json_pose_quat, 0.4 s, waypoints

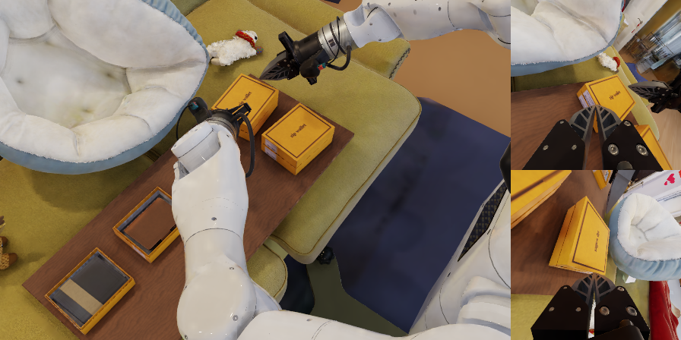R 593 -345 93, 62 55 -55, 55 19 82, 0. L 586 -179 97, 41 -68 -61, -44 -73 52, 0. Camera 114 362 974, 32 -45 -83, -81 -59 0
{"right": {"position": [0.593, -0.345, 0.093], "rotation": [0.145, 0.448, 0.758, 0.452], "gripper": 0.000}, "left": {"position": [0.586, -0.179, 0.097], "rotation": [0.338, 0.886, -0.139, 0.286], "gripper": 0.000}}

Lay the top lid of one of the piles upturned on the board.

{"right": {"position": [0.591, -0.341, 0.071], "rotation": [0.144, 0.449, 0.758, 0.451]}, "left": {"position": [0.587, -0.182, 0.075], "rotation": [0.336, 0.887, -0.138, 0.285]}}
